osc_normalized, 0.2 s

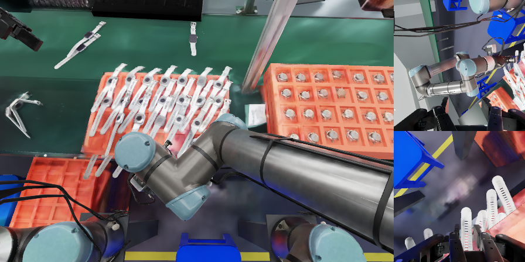R 226 78 46, 13 -12 -98, 69 73 0, 28. L 342 288 466, -50 -80 -33, 48 6 -88, 59. Camera 75 -5 710, 39 1 -92, 1 -100 -1

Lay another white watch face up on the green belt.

[0.001, -0.002, -0.011, 0.000, 0.000, 0.000, 0.36, 0.000, 0.000, 0.000, 0.000, 0.000, 0.000, -0.33]
